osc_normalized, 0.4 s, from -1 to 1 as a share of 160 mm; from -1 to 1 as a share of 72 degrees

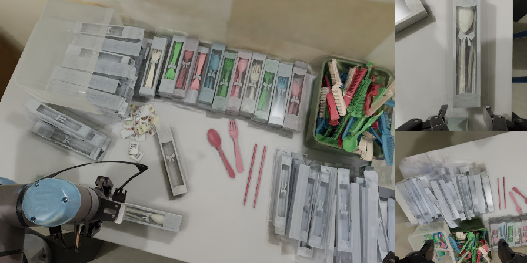R 371 -373 401, 44 1 -90, 4 100 3, 87. L 226 167 55, 0 0 -100, -98 -21 0, 52. Camera 310 -59 856, 24 11 -96, 42 -91 0

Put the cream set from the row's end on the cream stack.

[0.000, 0.000, 0.000, 0.000, 0.000, 0.000, -0.99, 0.502, 0.089, 0.184, 0.000, 0.000, 0.277, -0.18]
